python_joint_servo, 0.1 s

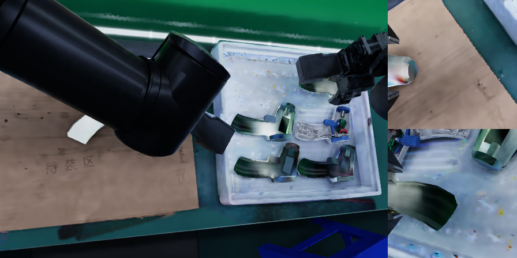R joints -51 -64 85 -113 31 52 80, 373 -384 69, -3 -32 -95, 100 4 -5, 49. L joints 96 156 59 -126 27 66 -25, 324 56 54, 16 -5 -99, -83 54 -16, 59. Camera 154 201 697, 18 -35 -92, -7 -94 34
right.servo_j([-0.888, -1.119, 1.492, -1.969, 0.548, 0.914, 1.398])
right.gripper.move(0.049)
left.servo_j([1.674, 2.716, 1.037, -2.191, 0.472, 1.152, -0.431])
left.gripper.move(0.059)

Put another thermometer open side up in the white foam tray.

right.servo_j([-0.853, -1.084, 1.499, -1.917, 0.532, 0.910, 1.349])
right.gripper.move(0.007)
left.servo_j([1.719, 2.738, 1.010, -2.120, 0.448, 1.115, -0.414])
